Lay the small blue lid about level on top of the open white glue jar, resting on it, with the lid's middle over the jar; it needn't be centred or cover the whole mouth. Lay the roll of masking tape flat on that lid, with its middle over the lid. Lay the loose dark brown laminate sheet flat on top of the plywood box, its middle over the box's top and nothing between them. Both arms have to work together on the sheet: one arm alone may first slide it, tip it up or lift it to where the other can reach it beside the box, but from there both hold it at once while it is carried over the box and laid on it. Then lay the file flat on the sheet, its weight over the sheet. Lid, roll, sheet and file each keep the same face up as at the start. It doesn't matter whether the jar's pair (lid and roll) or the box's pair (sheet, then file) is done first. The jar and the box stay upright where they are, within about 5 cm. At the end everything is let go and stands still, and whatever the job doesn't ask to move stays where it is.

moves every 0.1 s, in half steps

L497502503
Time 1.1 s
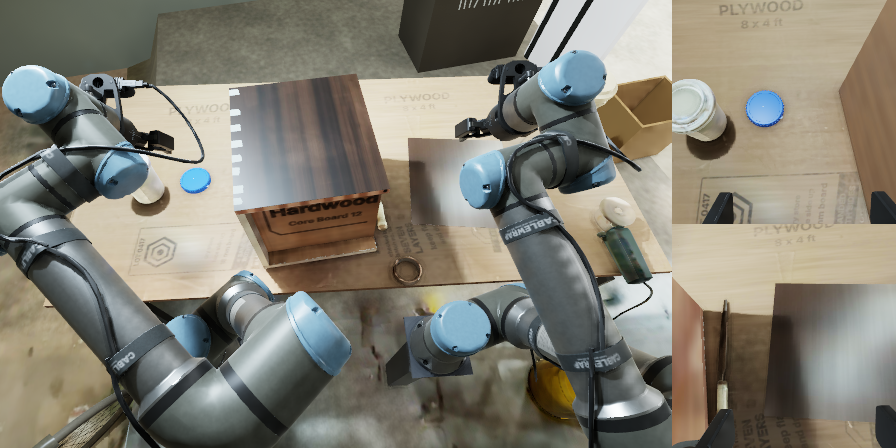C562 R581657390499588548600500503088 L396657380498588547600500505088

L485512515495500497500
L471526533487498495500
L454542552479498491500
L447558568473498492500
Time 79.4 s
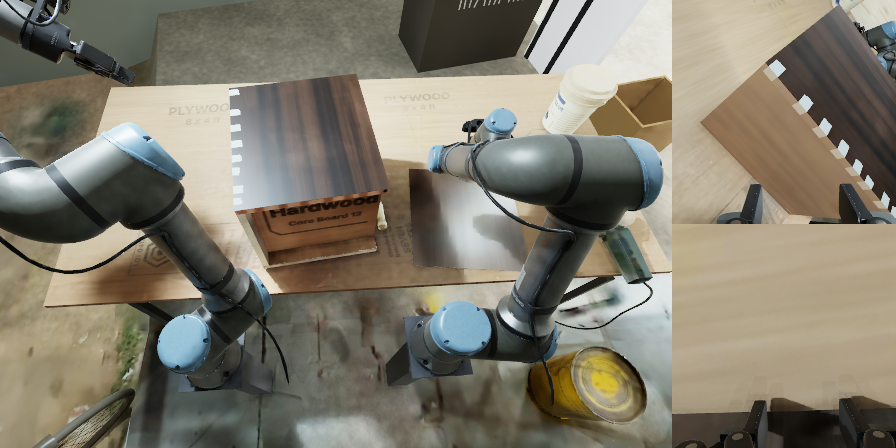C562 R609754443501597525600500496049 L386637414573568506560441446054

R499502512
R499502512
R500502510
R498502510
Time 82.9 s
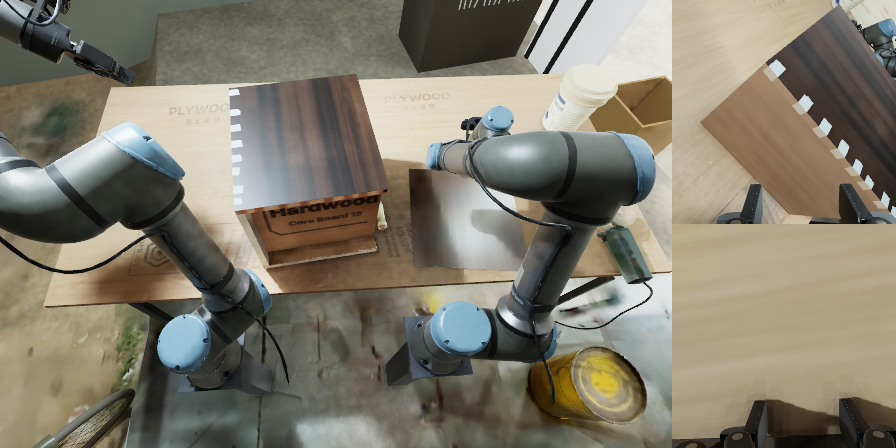C562 R609756447501597525600500495049 L386637414573568506560441446053

R501498488
R499498485
R499498484
R499498485
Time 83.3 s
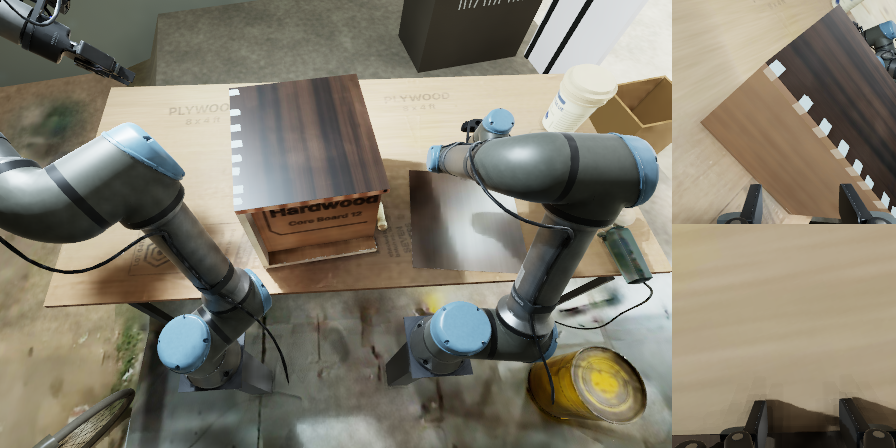C562 R609756444501597525600500495049 L386637414573568506560441446053

R499498485
R499498485
R499498485
R499498485
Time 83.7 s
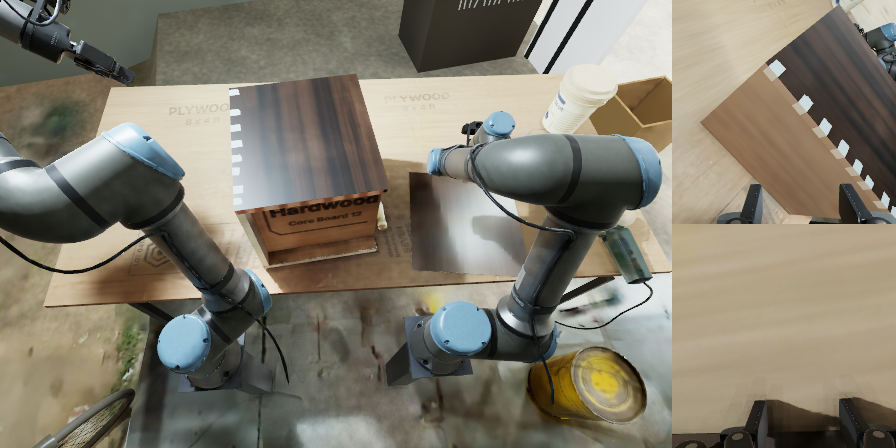C562 R609756442501597525600500495049 L386637414573568506560441446053

R499498485
R499498485
R499498485
R499498485
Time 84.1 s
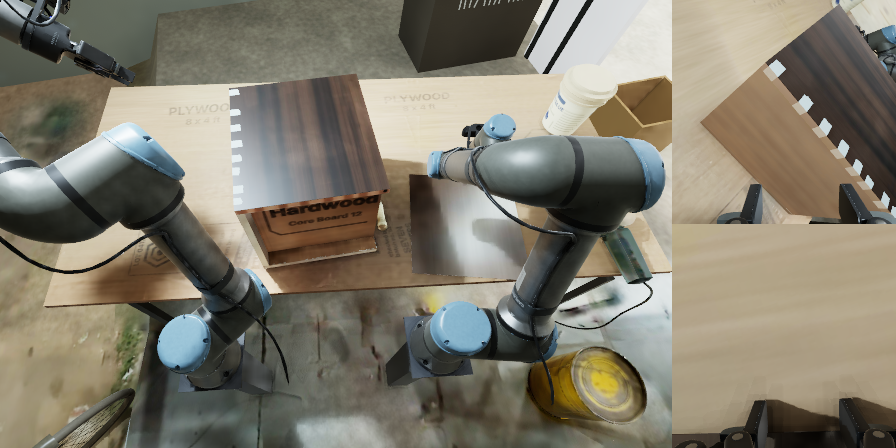C562 R609756439501597525600500495049 L386637414573568506560441446053

R497498485
R497498485
R499498485
R499498485500498500500
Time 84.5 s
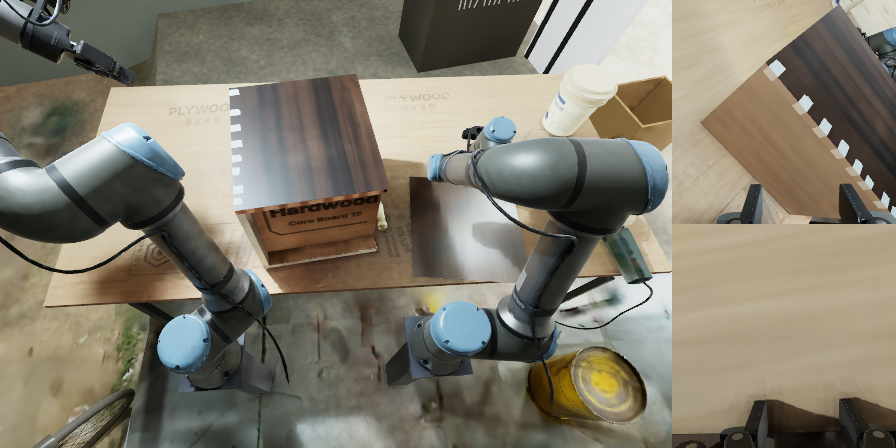C562 R608756437501597525600500495049 L386637414573568506560441446053

R499498485
R499498485
R499498485
R499498485
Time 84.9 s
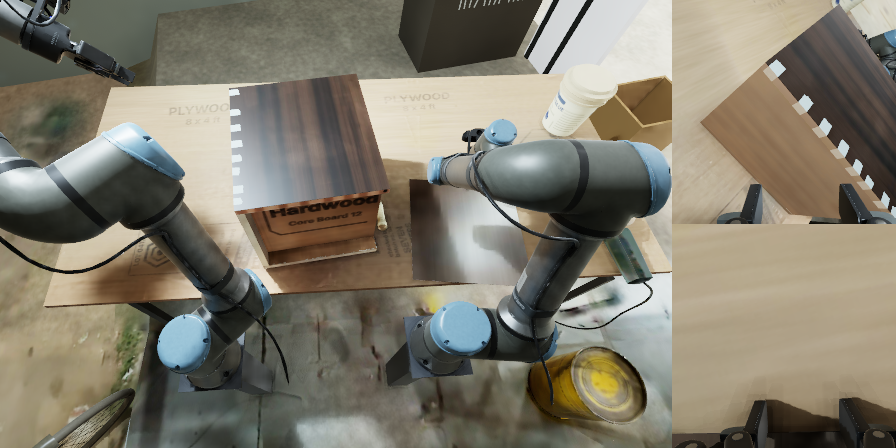C562 R608756435501597525600500496049 L386637414573568506560441446053

R499498485
R499498485
R499498485
R499498485
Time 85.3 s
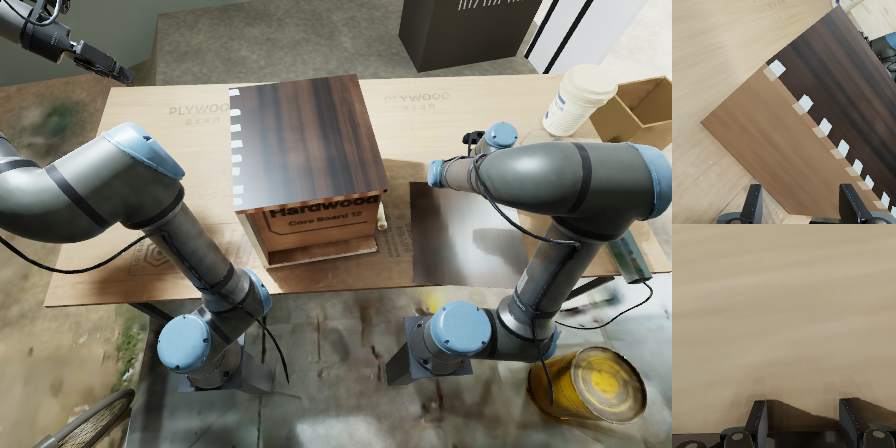C562 R608756432501597525600500496049 L386637414573568506560441446053

R499498485
R499498485
R499498485
R499498485
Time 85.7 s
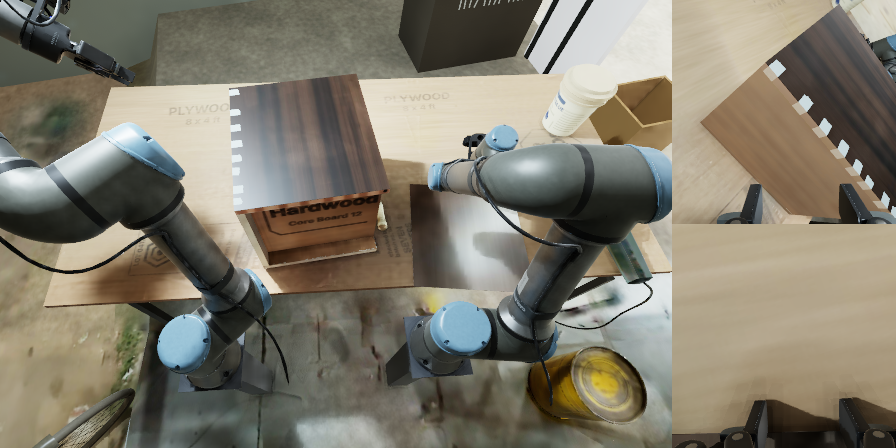C562 R608756429501597525600500496049 L386637414573568506560441446053

R499498485
R499498485
R499498487
R499498485
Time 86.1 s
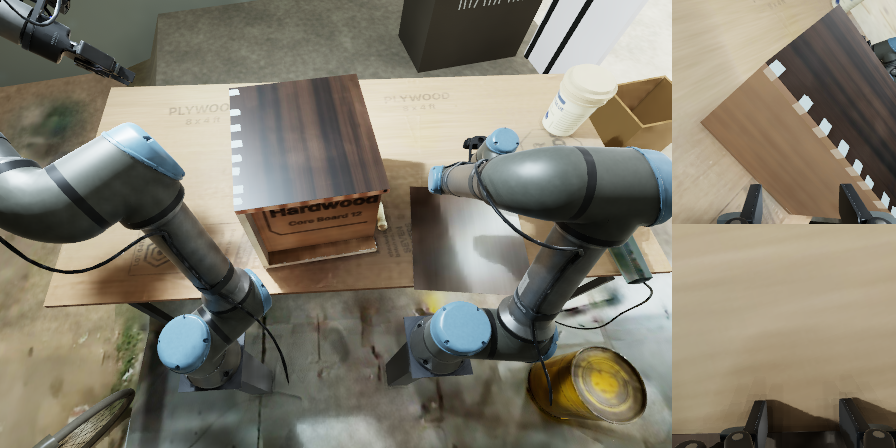C562 R608756427501597525600500496049 L386637414573568506560441446053

R498498491
R499498496
R500494502
R501490504
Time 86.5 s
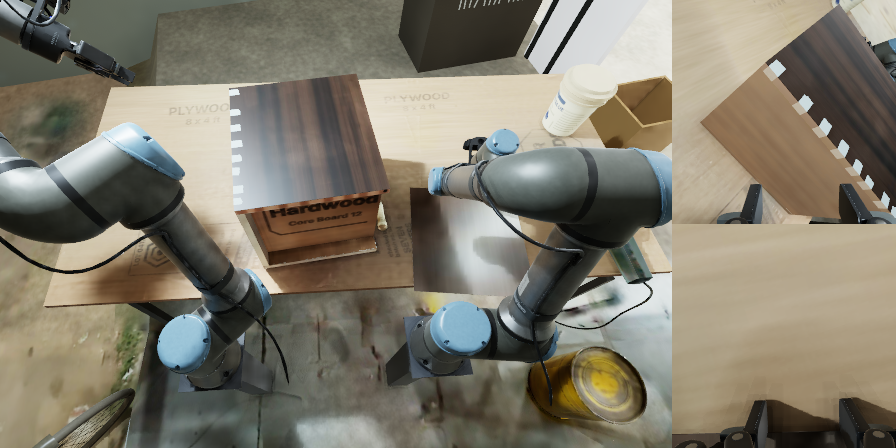C562 R608755426501597525600500496049 L386637414573568506560441446053

R501450506
R501412506
R499390475508504510500
R498398444512508519500
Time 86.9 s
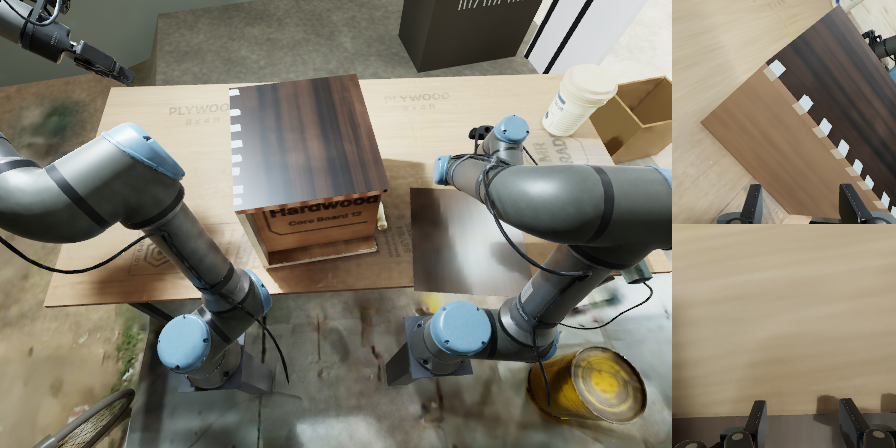C562 R608742424498596527600503495049 L386637414573568506560441446053

R499406418515512526500
R499406418513514525500
R500408416515514524500
R497406418515514526500
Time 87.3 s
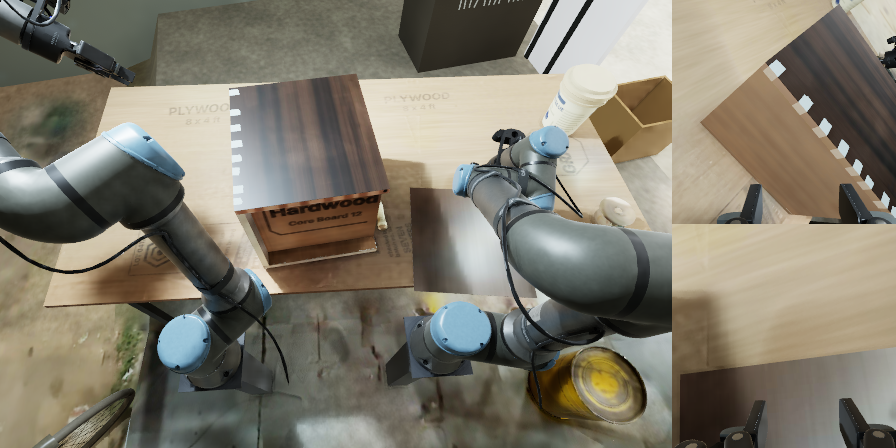C562 R607725410486592537597519488049 L386637414573568506560441446053

R497406418515514526500
R499406418513514525500
R499408418513514523500
R499408418515514524500
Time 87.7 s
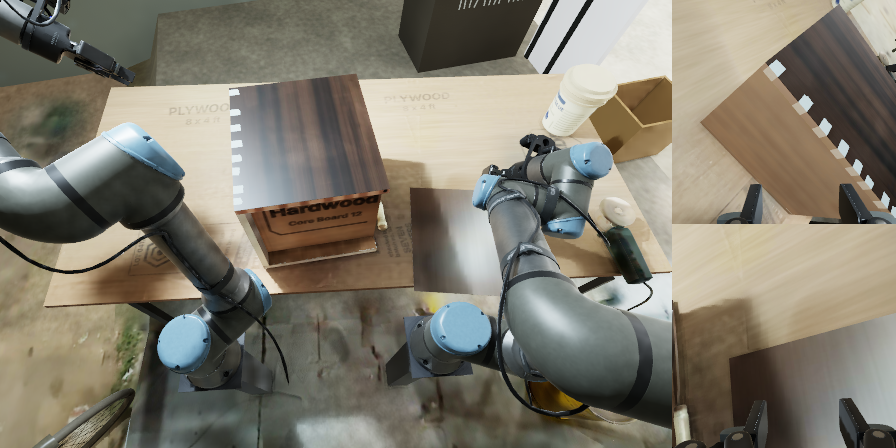C562 R607710397477586545593534483049 L386637414573568506560441446053

R499442447511508517500
R499474475505504507500
hold
hold
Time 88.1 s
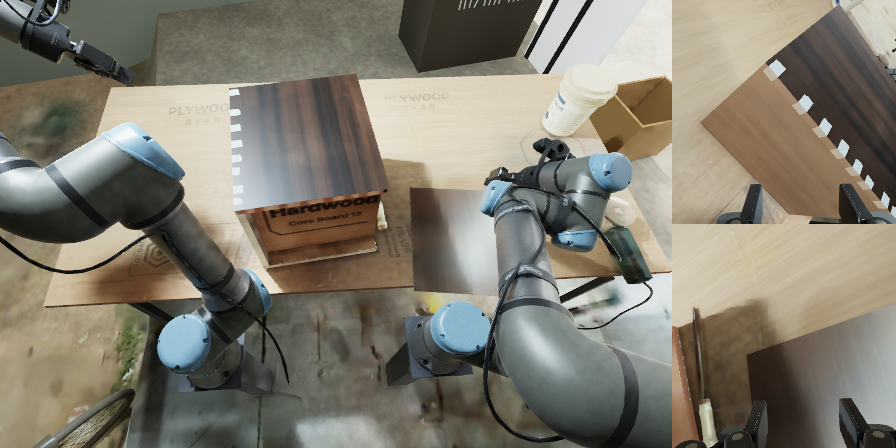C562 R607703390473583549589541481049 L386637414573568506560441446053

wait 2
R503502497
R511514488495498503500
R523532476491498506500
R535552462484496509500
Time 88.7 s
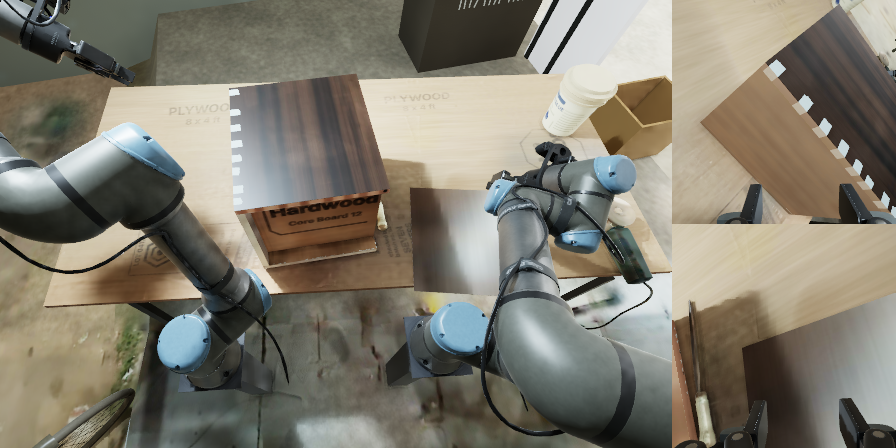C562 R609706387471584546589542480049 L386637414573568506560441446053

R542564448481496512500
R545572432479496520500
R548576420480496526500
R546576410483498533500
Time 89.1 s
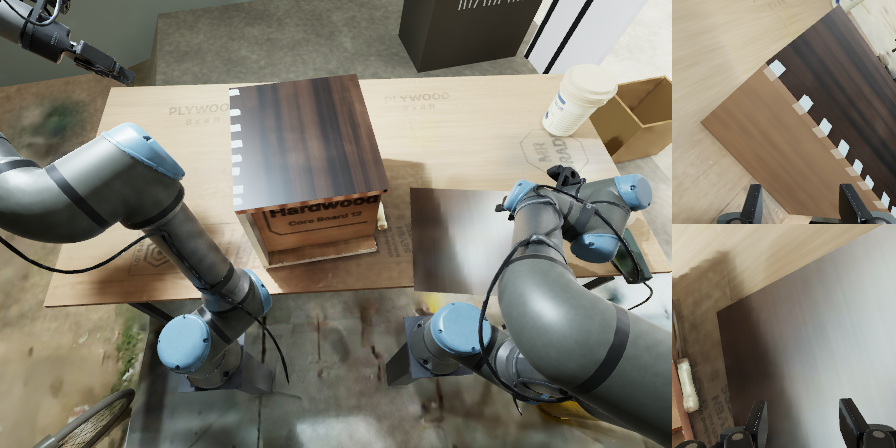C562 R617719375458584534583550477049 L386637414573568506560441446053

R543572403488500538500
R536566397492506545500
R532558396502510549500
R528548398510516551500
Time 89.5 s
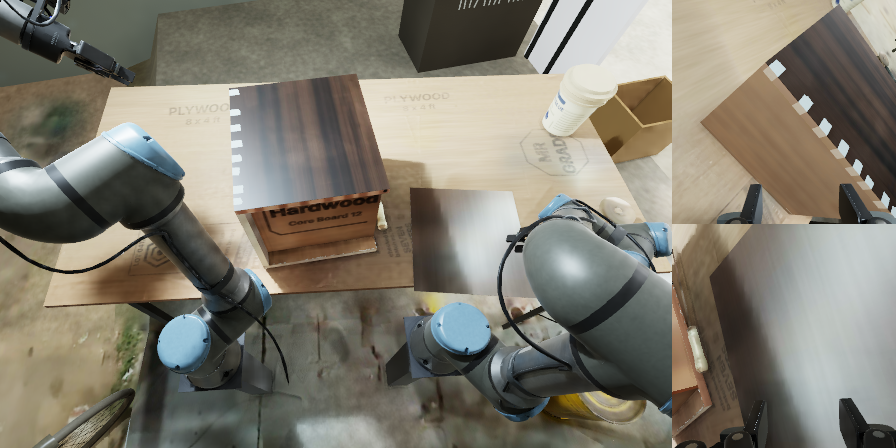C562 R624731357437570534565571472049 L386637414573568506560441446053

R527538403518522551500
R526528409522530550500
R528522416527536547500
R531516421532542544500
